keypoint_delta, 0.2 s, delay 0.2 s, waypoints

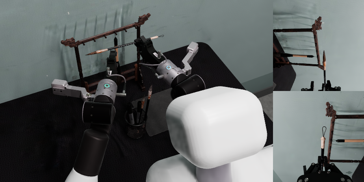R 2 795 882, -58 0 82, 0 100 0, 6. L -76 801 804, 9 20 98, 2 -98 20, 36. Camera 1179, 0 76 64, 100 1 0

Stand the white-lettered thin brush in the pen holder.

R500500500501506500501494500 L510484510489503502498511496
